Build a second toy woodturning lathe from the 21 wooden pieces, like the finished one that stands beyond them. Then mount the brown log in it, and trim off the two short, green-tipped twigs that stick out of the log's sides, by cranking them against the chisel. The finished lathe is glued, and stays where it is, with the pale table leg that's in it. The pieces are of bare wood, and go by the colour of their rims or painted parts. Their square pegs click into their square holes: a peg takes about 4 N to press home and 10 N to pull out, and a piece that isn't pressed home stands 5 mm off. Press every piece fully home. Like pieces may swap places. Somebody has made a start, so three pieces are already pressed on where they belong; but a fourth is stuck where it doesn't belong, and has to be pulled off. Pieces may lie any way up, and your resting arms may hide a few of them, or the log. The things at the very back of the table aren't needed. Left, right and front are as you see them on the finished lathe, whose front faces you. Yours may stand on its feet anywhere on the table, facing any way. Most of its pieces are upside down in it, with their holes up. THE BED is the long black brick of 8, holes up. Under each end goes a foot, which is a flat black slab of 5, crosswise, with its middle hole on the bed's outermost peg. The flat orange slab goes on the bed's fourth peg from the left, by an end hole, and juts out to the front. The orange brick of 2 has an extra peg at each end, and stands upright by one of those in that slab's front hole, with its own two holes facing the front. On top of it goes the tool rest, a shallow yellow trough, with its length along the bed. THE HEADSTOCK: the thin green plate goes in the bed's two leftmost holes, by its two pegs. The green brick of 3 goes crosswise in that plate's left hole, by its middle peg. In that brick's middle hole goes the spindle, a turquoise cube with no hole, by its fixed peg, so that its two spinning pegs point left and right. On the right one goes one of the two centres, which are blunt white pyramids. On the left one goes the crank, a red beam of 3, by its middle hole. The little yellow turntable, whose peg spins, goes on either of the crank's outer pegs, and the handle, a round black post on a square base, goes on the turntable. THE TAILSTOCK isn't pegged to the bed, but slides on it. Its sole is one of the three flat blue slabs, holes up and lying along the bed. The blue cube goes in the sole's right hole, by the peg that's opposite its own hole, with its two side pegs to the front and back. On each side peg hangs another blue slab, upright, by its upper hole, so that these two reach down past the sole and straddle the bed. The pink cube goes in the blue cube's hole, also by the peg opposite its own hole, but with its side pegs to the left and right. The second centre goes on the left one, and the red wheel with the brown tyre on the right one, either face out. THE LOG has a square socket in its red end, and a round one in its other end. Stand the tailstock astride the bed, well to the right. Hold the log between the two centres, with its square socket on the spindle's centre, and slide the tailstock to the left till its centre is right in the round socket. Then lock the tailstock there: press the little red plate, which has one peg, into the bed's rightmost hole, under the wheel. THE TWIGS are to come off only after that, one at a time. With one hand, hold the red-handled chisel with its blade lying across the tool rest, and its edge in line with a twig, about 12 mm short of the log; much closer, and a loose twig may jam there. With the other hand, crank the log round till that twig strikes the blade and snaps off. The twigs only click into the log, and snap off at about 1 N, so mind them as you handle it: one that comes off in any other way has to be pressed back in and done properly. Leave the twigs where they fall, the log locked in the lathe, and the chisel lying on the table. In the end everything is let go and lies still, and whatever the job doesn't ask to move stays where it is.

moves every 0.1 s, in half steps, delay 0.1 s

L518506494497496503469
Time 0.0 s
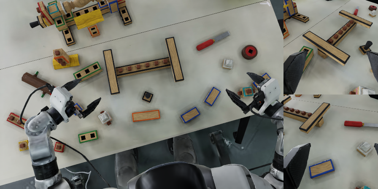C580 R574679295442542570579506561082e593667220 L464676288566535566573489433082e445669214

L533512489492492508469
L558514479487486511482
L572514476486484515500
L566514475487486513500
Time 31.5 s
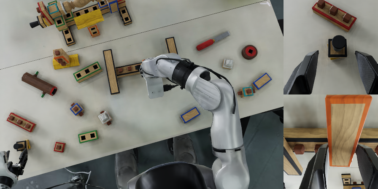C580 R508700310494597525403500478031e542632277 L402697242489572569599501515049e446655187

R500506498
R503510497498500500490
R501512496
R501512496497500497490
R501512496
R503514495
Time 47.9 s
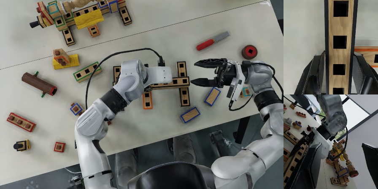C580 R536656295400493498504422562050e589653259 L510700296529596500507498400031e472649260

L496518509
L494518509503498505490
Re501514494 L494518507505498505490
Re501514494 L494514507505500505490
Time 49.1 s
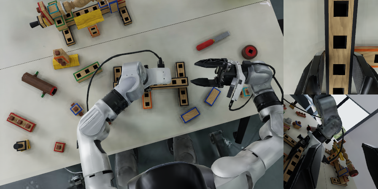C580 R536656295400492498505422562050e589655258 L509704297528596501508499400031e472652259

hold
hold
hold
L500500500500500502520
L500500500500500500520
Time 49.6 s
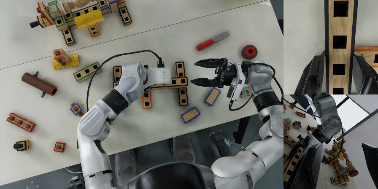C580 R536656295400492498505422562050e589655258 L509704297527596502508499400033e473652259

L498500500500500500516
hold
hold
hold
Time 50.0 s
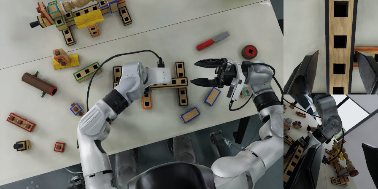C580 R536656295400492498505422562050e589655258 L509704297527596502508500400050e472651259

hold
L498486500
L498472500
L494446499
L495426497
L475428500503486488500
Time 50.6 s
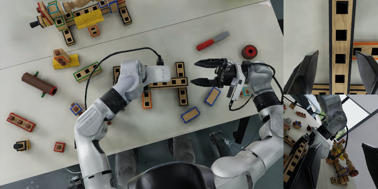C580 R536656295400492498505422562050e589655258 L507696298526597504508502400050e469648259

L456438502506474477500
L446450503509466471500
L452456503511468472500
L455462506512468474500
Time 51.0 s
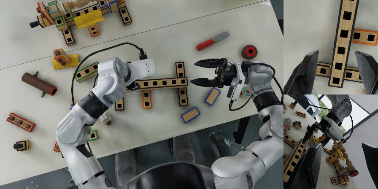C580 R536656295400492498505422562050e589655258 L498688299535593512525503403050e460645255

L453464509514466475500
L451468509514464477500
L448468510513462479500
L448470510513460480500
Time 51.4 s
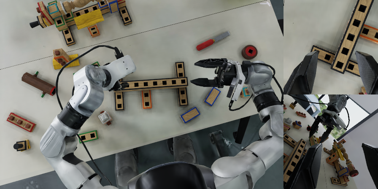C580 R536656295400492498505422562050e589655258 L486683300542586530549506413050e451648247

L446472512513460480500
L446474512512460482500
L443476513512458484500
L442478511512458486500
